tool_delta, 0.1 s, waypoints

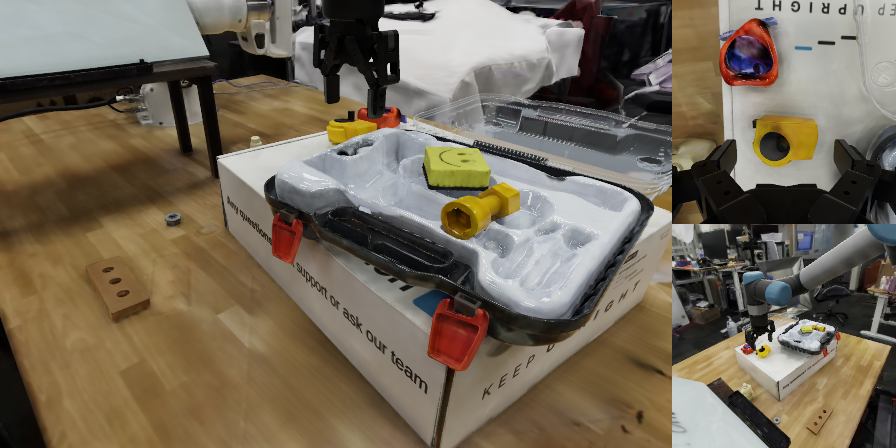R 21 163 590, 0 100 0, 60 0 -80, 85. Camera 331, 0 51 86, 100 1 0

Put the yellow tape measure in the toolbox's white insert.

R498499529500500498499
